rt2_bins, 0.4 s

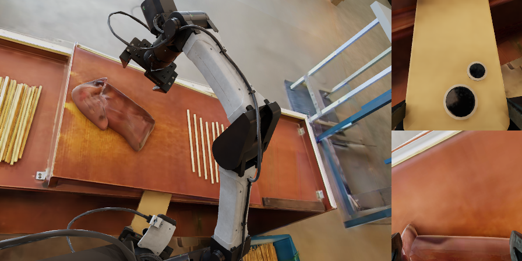R 480 -94 152, 26 -1 -97, -58 -80 -15, 92. L 100 -72 12, 58 -39 -71, -56 -83 0, 76. Camera 7 200 728, 40 -53 -75, -26 -85 47

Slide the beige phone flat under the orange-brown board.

0 128 128 128 128 128 128 15 146 106 125 127 127 127 91
